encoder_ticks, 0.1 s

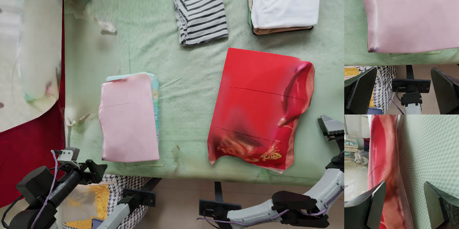R joints -57 165 138 -3 -64 45, 475 -655 58, 96 18 -22, -15 -33 -93, 60. L joints 12 85 110 -87 5 10, 270 279 320, 47 1 -88, 2 -100 0, 87. Camera 461 -193 855, 4 26 -97, 1 -97 -26
1401,3920,3613,2013,1319,2562,60,2183,3013,3296,1055,2103,2157,87

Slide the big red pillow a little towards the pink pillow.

1408,3923,3613,2022,1314,2566,60,2183,3013,3296,1055,2103,2157,87
